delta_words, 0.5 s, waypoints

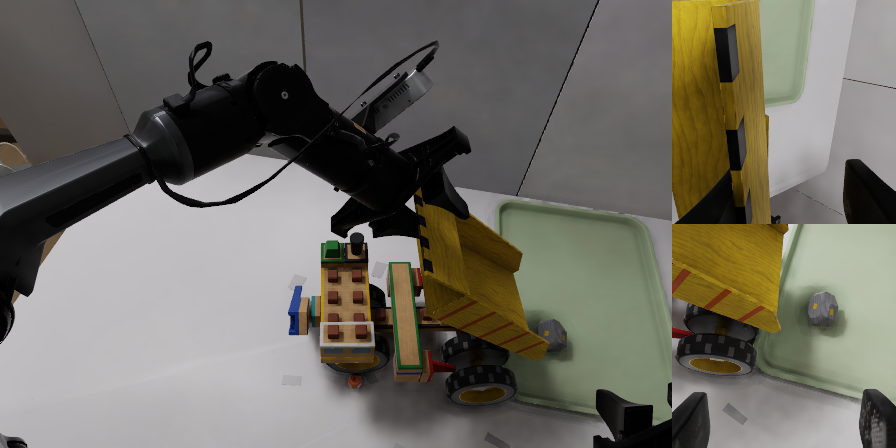R 275 453 158, -7 70 71, 100 1 9, 64. L 109 402 329, 75 66 0, 66 -75 1, 40. Camera 693, 0 78 62, 100 0 0

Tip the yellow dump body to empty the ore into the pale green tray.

R right 0 tipaway 0 open 1 L right 30 up 16 away 1 tipleft 3 open 1
